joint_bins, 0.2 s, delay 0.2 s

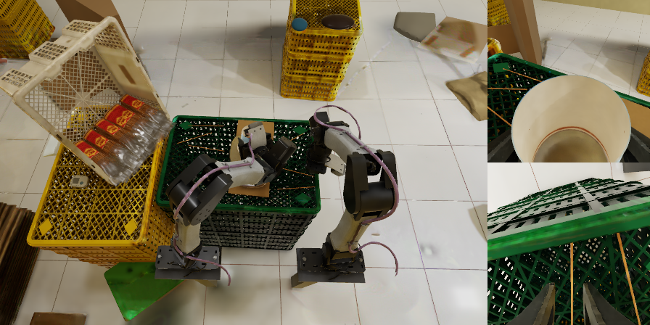R joints 7 102 66 -53 0 112, 309 -193 55, 1 0 -100, -96 27 -1, 19. L joints -47 106 59 0 -63 -44, 386 38 139, 86 38 -34, 41 -91 0, 64. Camera -142 39 958, 46 2 -89, 2 -100 -1

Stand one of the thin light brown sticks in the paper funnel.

127 131 119 140 128 127 55 128 131 126 132 128 128 177
